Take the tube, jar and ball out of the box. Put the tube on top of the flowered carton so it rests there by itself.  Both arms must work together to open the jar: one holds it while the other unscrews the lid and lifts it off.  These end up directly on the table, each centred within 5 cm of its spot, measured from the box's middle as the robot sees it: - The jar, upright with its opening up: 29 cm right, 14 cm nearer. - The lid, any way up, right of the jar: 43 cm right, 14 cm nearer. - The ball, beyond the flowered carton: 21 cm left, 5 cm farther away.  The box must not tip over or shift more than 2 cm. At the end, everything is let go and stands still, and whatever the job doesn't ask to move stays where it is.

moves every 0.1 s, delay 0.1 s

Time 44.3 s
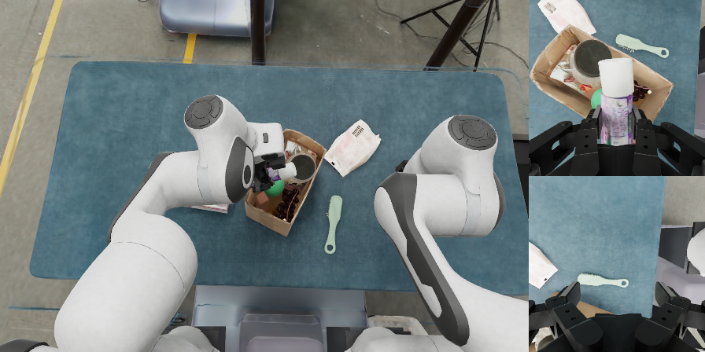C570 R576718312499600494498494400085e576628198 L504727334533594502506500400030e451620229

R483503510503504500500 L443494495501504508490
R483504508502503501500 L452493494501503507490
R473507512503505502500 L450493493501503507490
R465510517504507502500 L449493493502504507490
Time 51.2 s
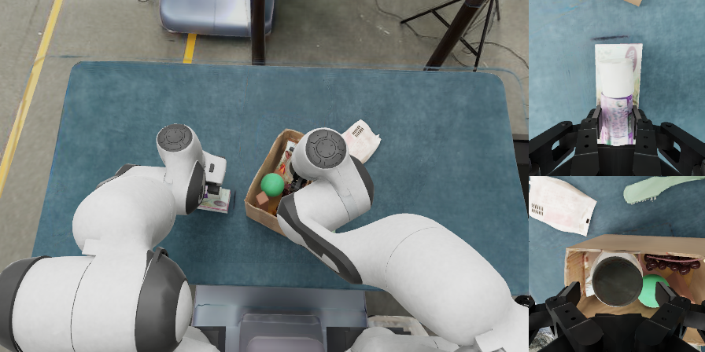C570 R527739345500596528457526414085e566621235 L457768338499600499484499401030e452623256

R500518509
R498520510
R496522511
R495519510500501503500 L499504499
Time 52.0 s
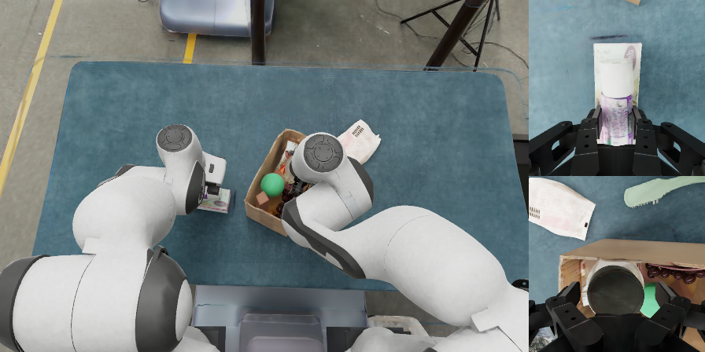C570 R528744345502596528457526414085e566621240 L457769337499600499484499401030e452624257

R495506508 L499511502
R495506507500500503460 L499508503
R496505506500500502460 L499506503
R497503505499500501460 L499504503
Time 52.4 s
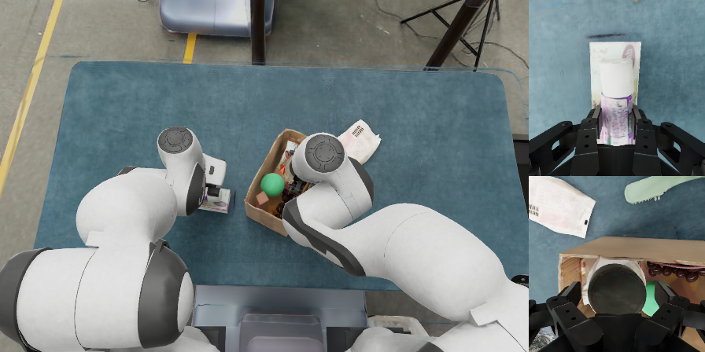C570 R528745346500596529456526414076e566621241 L457771337499600498484498401030e452624259

R498500504500500500460 L499503501
R498499503500500500460 L499502500
R499500502500500500460
R499500502500500500460
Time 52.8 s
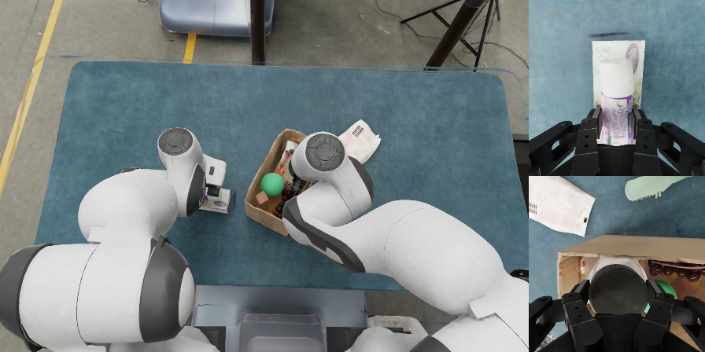C570 R527746347499596529456526414063e566621243 L457772338499600499484499401030e453625260

hold
hold
hold
hold
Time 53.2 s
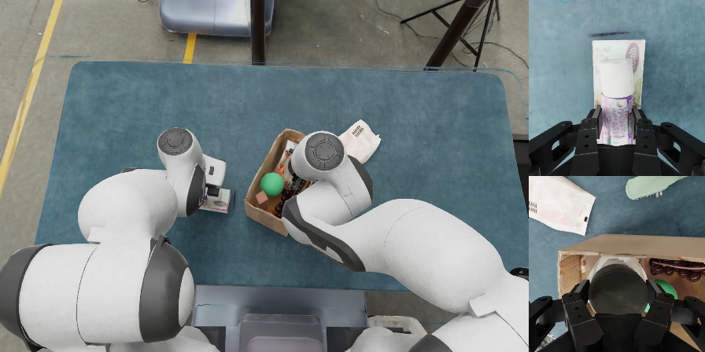C570 R527746347499596529456526414063e566621243 L456772338499600500484500401030e453625260

L500500498500499499522
L500500498500499499522
L501500498500499499522
L501500499500499499517
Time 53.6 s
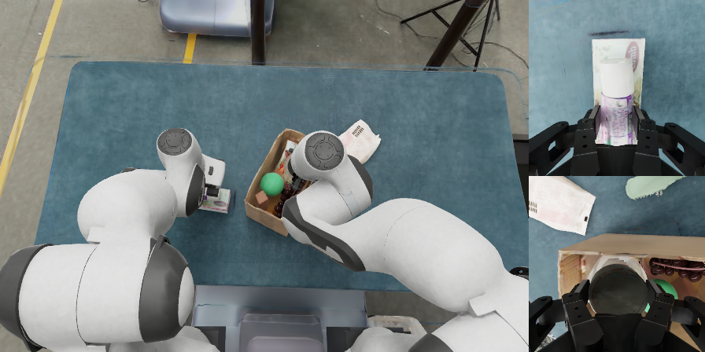C570 R527746348499596529456526414063e566621243 L456772338499600500484500401042e452625260

L502500499500499499506
L502499499
L502499499
L502499499
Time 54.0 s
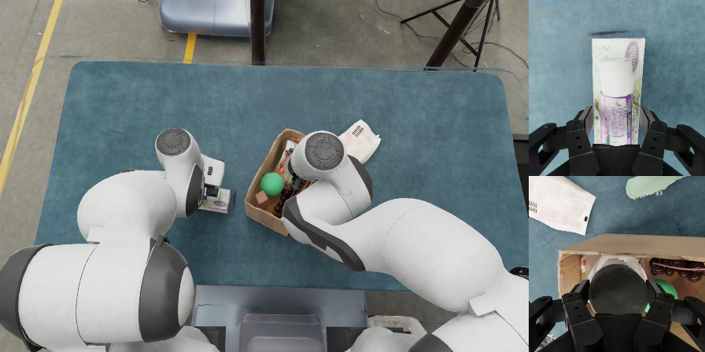C570 R527746348499596529456526414063e566621243 L456772338500600500485500401053e452625260

L502499500
L502499500
L502499500
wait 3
R500491499 L501490500
R500483500 L500482500
R499470500 L501469500
R499459499499499500490 L502458499500499502500
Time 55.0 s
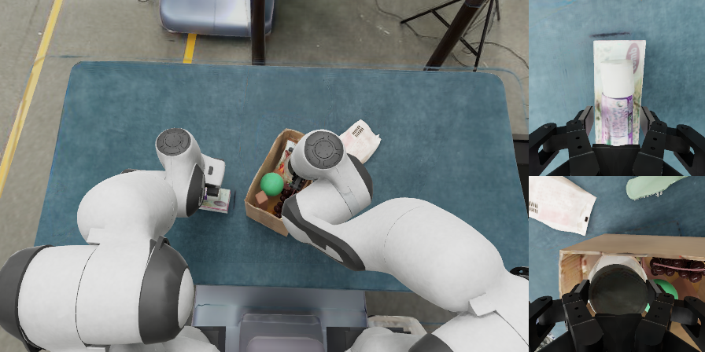C570 R527745348500596528456525414063e566621243 L457771338500600500485500401053e452624259

R499441497498498500490 L506442498499498503500
R498426494498496500490 L509430498499497505500
R510423485497495500490 L513423499499495508500
R521426476497493500490 L516421499500494510500
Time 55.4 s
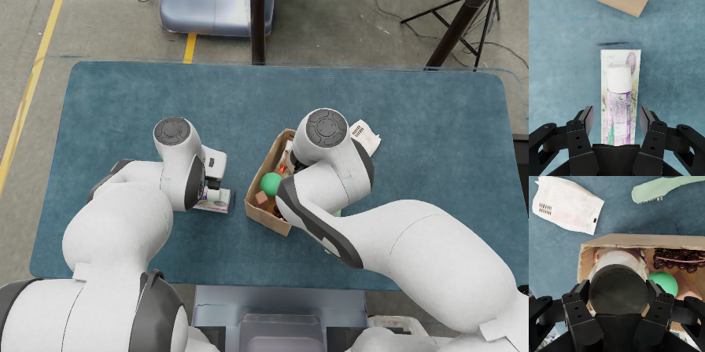C570 R528733350501597525457523413063e567621236 L459757338500600500486500401053e452622248

R532448469497494501490 L521434500500494510521
R537469465497494502490 L525448501500494510521
R538486463497495503490 L527460502500495510521
R525497468498496503490 L516476502499496509509
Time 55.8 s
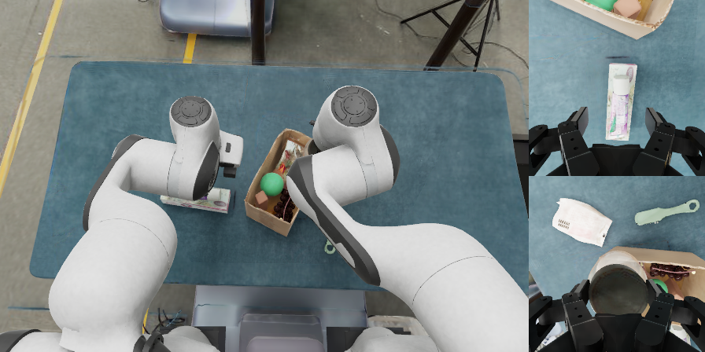C570 R539718346502598521461520410063e568621224 L468738338495600501490501401069e452620234

R524500467499496504490 L519484503499496509500
R524500466499495504490 L522489504499495509500
R530498463499495504490 L530490506499494510500
R521496468500496504490 L523492507499495509500
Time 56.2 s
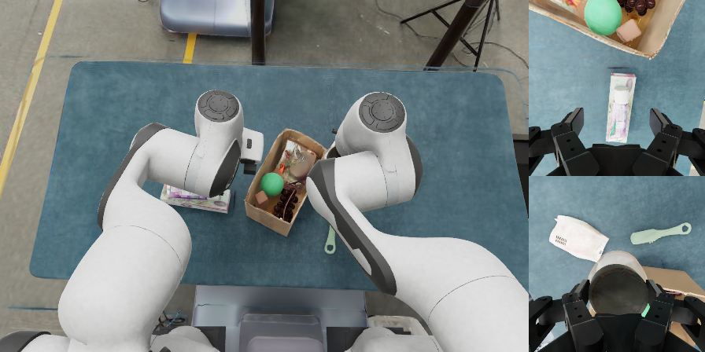C570 R551720340503599516463516408063e570622217 L479733337491600501493501400074e454620233

R522495467500496504490 L526495509499496509500
R523496466500495504490 L528499511499495508500
R529497464499495504490 L533501512498495509500
R522497469500495504490 L524502512498496508500
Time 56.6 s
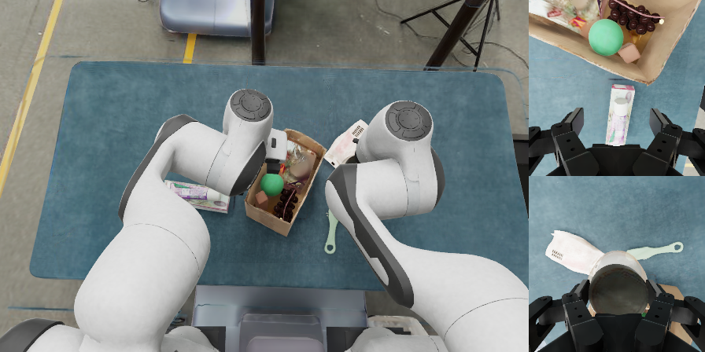C570 R559720334503599514465514407063e571623212 L488732337488599501495501400074e456620235

R524499469500496504490 L528502513499496509500
R527501469500495503490 L530502514499495509500
R532504467500495503490 L535501514499494509500
R525502473501495502490 L526500513499495508500
